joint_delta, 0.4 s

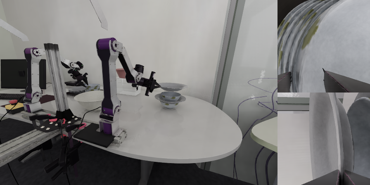R joints -5 90 39 31 37 102, 403 -432 178, 69 -66 -30, -22 20 -95, 3. L joints 2 101 68 -23 5 -83, 442 292 123, 56 -6 -82, 82 -9 57, 27. Camera -372 -583 348, 90 36 -27, 37 -93 0

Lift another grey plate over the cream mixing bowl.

R507430443520407456497 L494423482454501501501
